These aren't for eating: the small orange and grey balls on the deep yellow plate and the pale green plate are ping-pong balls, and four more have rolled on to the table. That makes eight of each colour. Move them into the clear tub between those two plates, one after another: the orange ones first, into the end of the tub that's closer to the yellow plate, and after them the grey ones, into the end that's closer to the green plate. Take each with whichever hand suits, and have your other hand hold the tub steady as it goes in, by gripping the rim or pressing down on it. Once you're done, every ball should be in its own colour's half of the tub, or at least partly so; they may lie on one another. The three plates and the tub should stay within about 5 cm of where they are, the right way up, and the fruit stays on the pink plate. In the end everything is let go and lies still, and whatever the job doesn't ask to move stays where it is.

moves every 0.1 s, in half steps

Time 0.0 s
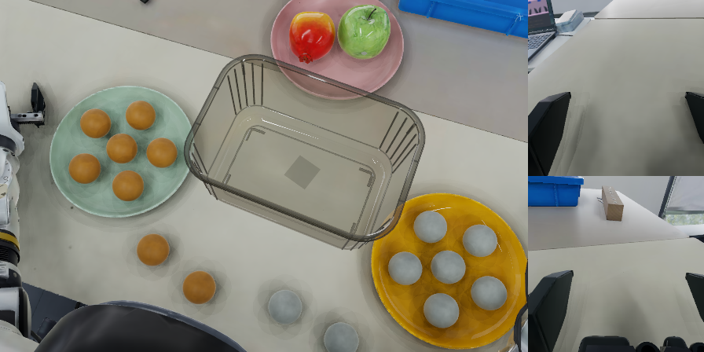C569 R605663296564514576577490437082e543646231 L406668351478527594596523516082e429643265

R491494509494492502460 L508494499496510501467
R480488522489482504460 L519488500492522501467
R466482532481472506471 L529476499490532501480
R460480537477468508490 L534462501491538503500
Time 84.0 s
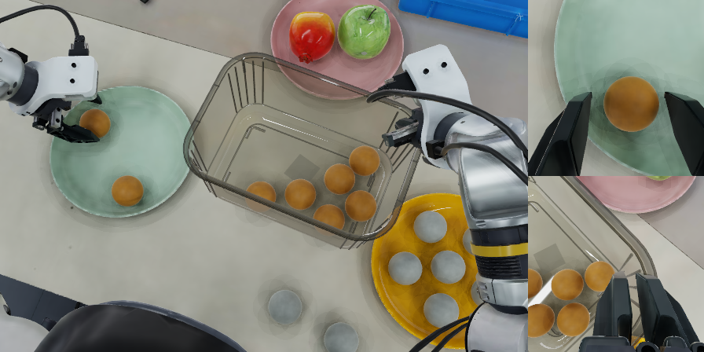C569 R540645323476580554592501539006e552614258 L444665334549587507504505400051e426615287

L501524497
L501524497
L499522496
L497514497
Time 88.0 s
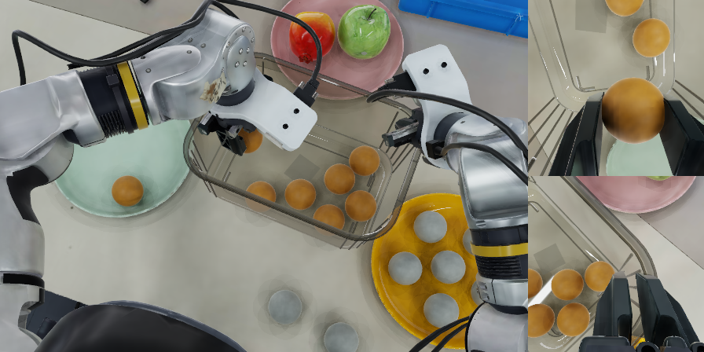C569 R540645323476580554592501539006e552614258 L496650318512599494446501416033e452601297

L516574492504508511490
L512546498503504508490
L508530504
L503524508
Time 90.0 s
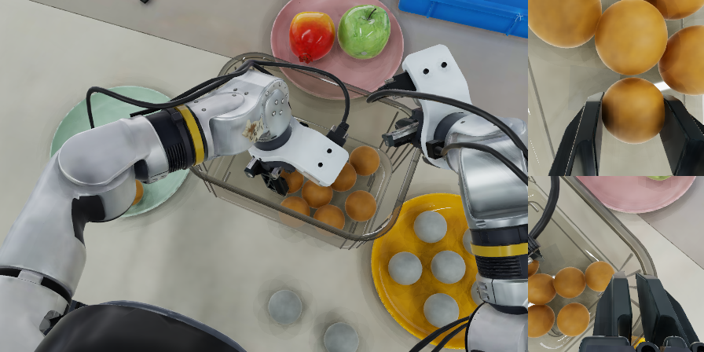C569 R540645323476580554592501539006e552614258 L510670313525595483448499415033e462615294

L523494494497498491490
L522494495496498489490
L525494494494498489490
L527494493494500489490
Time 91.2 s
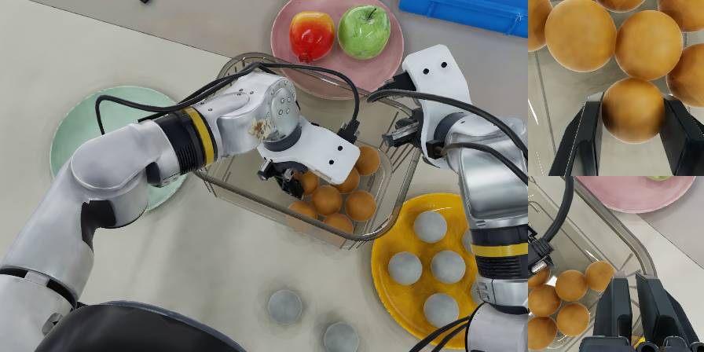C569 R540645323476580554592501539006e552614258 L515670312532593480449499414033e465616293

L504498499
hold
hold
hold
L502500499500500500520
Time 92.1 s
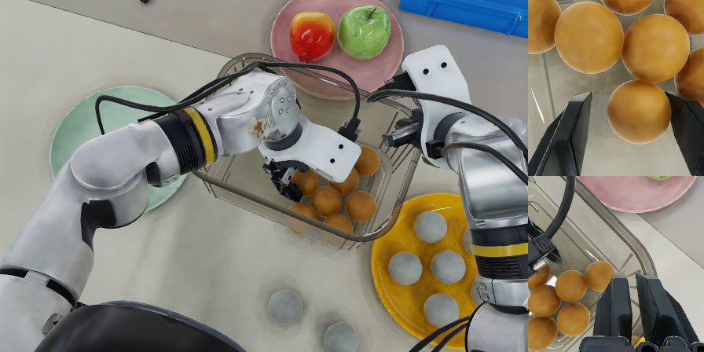C569 R540645323476581554592502539006e552614258 L516670313533592481450501413051e465616294

L501500496
L501500496
L494474500
L489450504
L478428509500486494500
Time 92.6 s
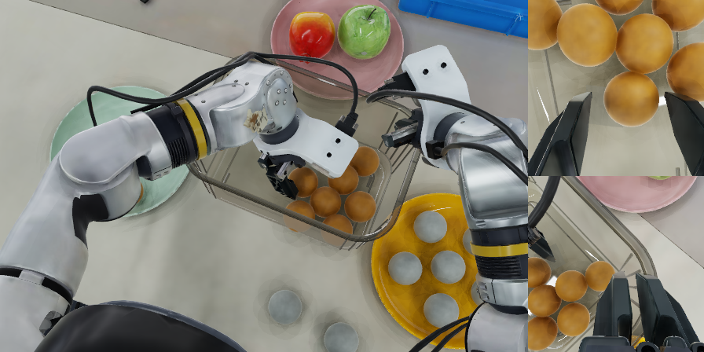C569 R540645323476581554592502539006e552614258 L513665313533592480449499414051e461614295

L473422515503470489500
L465420520505458484500
L468422517504456482500
L465426514504456480500
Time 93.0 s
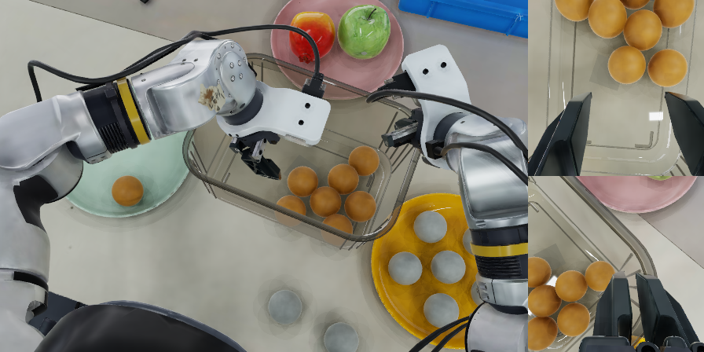C569 R540645323476580554592502539006e552614258 L506652315544589490470503405051e448608296

L459434516504454480500
L451438518504454482500
L453440516504456480500
L444446516504454480500
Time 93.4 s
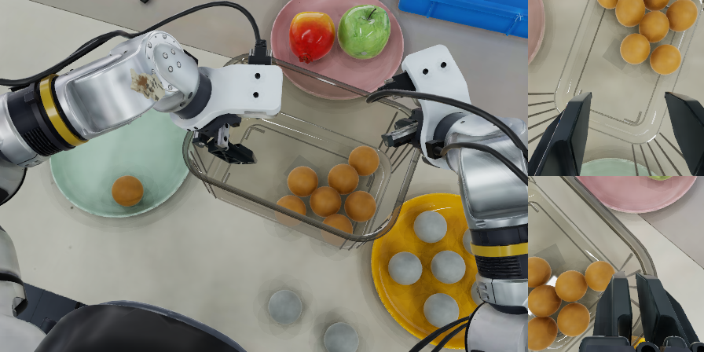C569 R540645323476580554592502539006e552614258 L497642317554584503498505400051e436607293

L439448518504452480500
L436452517506454479500
L434456516506454479500
L430466517506454479500
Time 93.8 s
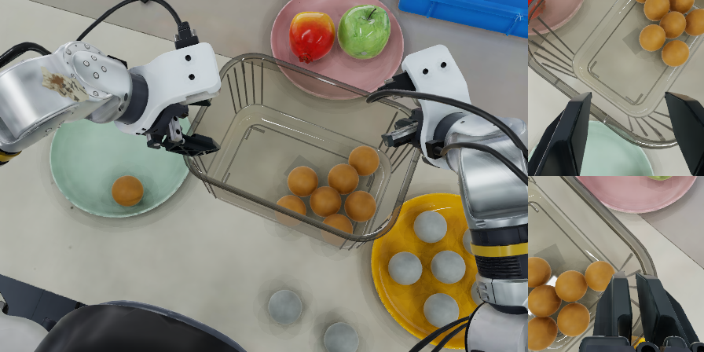C569 R540645323476580554592502539006e552614258 L485637319559578518526503403051e424608286

L427474516504452482500
L426488518504452482500e448520444
L429496515505452484500e453522440
L434506516509452484500
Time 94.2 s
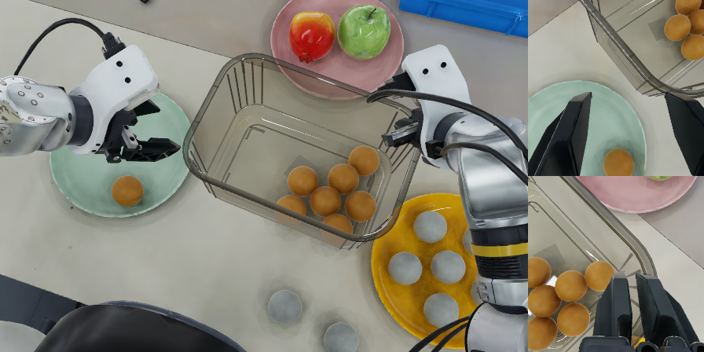C569 R540645323476580554592502539006e552614258 L472640319559574533551497414051e415613276

L439512512509452484500
L448524507508450487500
L453530503507450489500
L456536494506450492500
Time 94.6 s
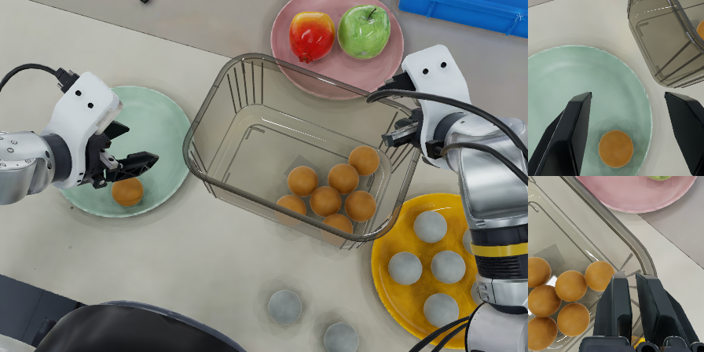C569 R540645323476580554592502539006e552614258 L463647317553569548573491432051e411620265

L456538487503452495500
L468520494504466499500
L474518492501470502500
L477522487499470503500
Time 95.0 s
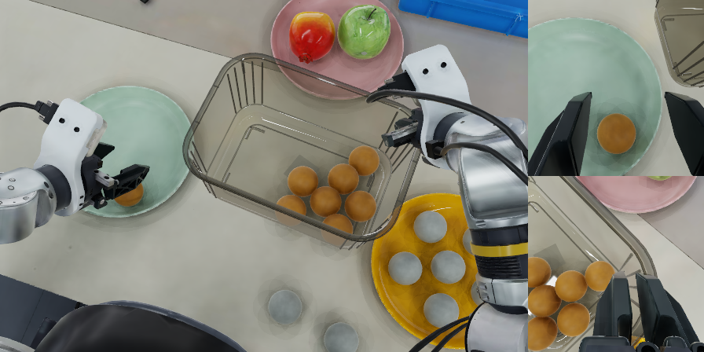C569 R540645323476580554592502539006e552614258 L459652315544568559585488449051e411627257

L477528480494470502500
L481518487497478503500
L482514489497482503500
L483516487495482504500
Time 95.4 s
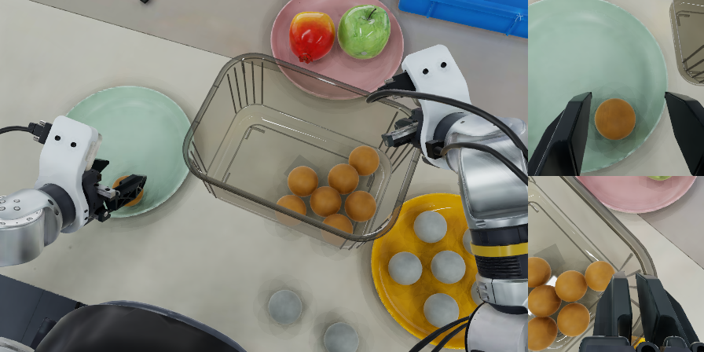C569 R540645323476580554592502539006e552614258 L457654312538568562591486460051e411630253

L484518484494482502500
L486518484494484502500
L486518484495484504500
L486518484495484504500
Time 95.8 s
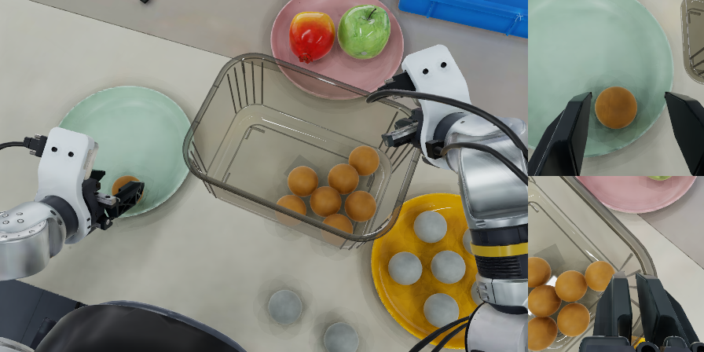C569 R540645323476580554592502539006e552614258 L456656311533569564594484469051e412632250

L487516485495488504500
L488512489495492504500
L489508493497496505500
L492508494497498505500
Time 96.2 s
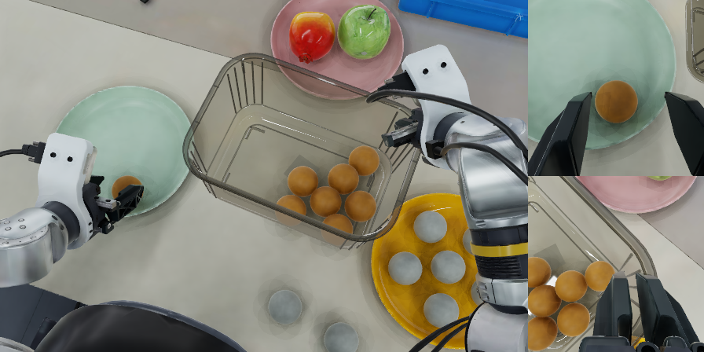C569 R540645323476580554592502539006e552614258 L456657310531569565595484472051e413633248

L492508494497498505500
L490510495497496505500
L492508496
L495504497
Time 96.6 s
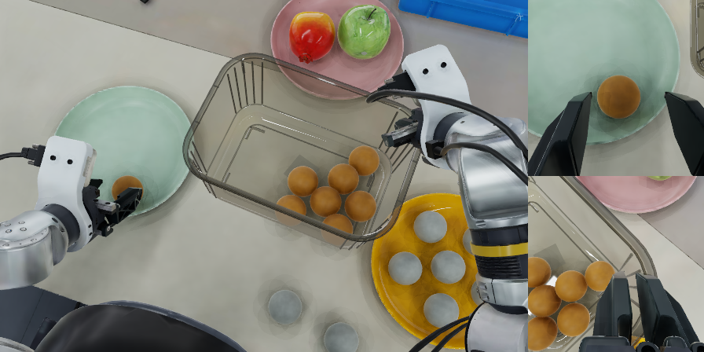C569 R540645323476580554592502539006e552614258 L455658309530571564595484473051e413633248

hold
hold
hold
hold
L501516508501496502500
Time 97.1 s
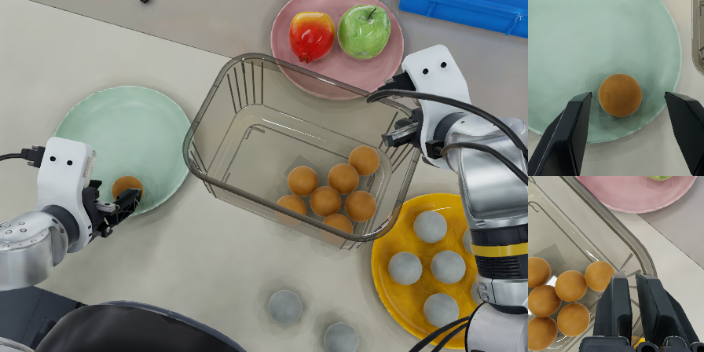C569 R540645323476580554592502539006e552614258 L455658309529571564595485473051e413633248

L503530514499494503500
L505538515499492503500
L504534511499494503500
L503528509499494503500
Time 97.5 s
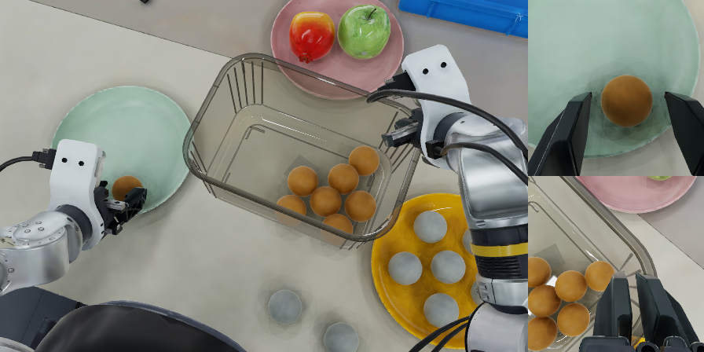C569 R540645323476580554592502539006e552614258 L455663311525572565597487478051e415636248

L503522508
L504518507501496502500
L504516507
L506516506
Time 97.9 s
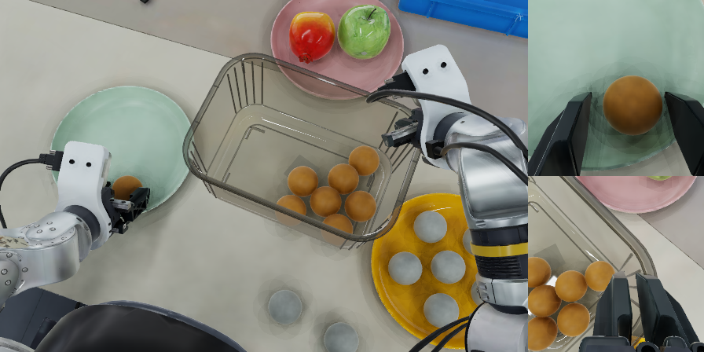C569 R540645323476580554592502539006e552614258 L455667312522572566597488480051e417638248

L504516507500498500500
L506510504
L505504503
L505500503
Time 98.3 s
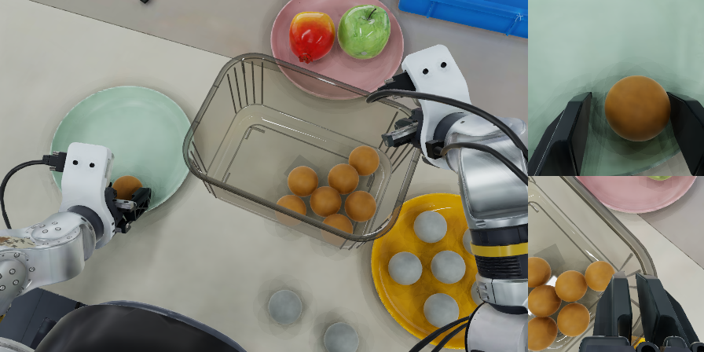C569 R540645323476580554592502539006e552614258 L455668313521572566598489481051e418639248

L506500500
L506500500
L506498500
L504498501
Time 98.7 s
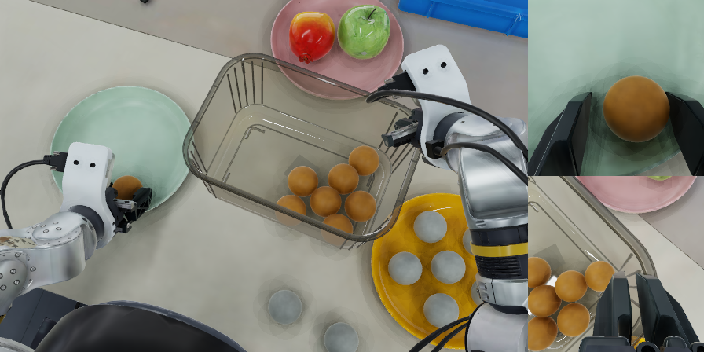C569 R540645323476580554592502539006e552614258 L456669313521572566598488481051e418639248

L504498501
hold
hold
hold
hold
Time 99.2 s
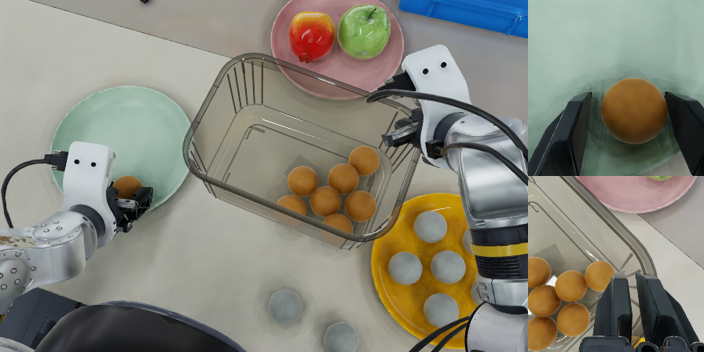C569 R540645323476580554592502539006e552614258 L456668313522572566597488481051e418639249

L500500500500500500472
L500500500500500500472
L500500500500500500484
L500500500500500500492
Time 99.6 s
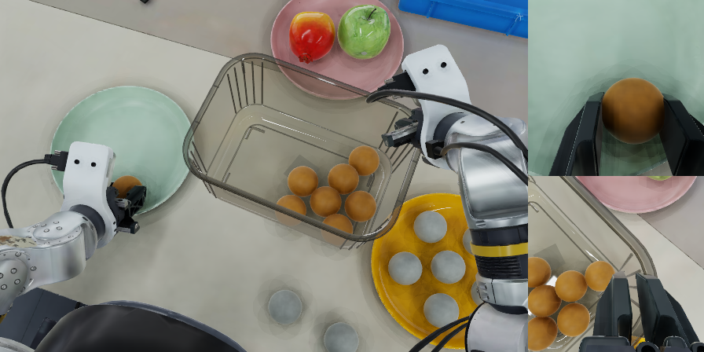C569 R540645323476580554592502539006e552614258 L456668313522572566597488481033e418639249

L500500500500500500492
L500500500500500500492
L503486527504510501490
L507470552508520499490
L504478543506516500490
L511468547504522499490
